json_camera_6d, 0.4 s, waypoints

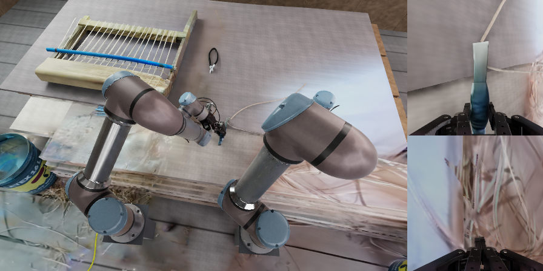R 491 10 1104, 7 49 87, -27 85 -46, 2. L 102 -12 1217, 60 54 59, 71 -4 -70, 31. Camera 1107, 1 -47 -88
{"right": {"position": [0.491, 0.010, 1.104], "rotation": [0.961, 0.199, -0.192, -0.267, 0.847, -0.459], "gripper": 0.002}, "left": {"position": [0.102, -0.012, 1.217], "rotation": [0.354, -0.840, 0.411, 0.715, -0.040, -0.698], "gripper": 0.031}}

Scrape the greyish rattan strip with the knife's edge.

{"right": {"position": [0.516, 0.023, 1.088], "rotation": [0.961, 0.199, -0.193, -0.267, 0.847, -0.459], "gripper": 0.000}, "left": {"position": [0.102, -0.012, 1.217], "rotation": [0.354, -0.840, 0.411, 0.715, -0.040, -0.698], "gripper": 0.000}}
